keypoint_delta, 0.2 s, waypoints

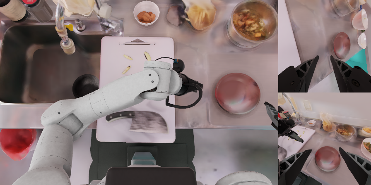R 412 601 110, -33 58 74, 92 3 38, 82. L 189 749 185, 58 81 12, 81 -55 -22, 38. Camera 861, -1 98 21, 100 1 0

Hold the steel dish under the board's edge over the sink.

L527503501497502497504498493
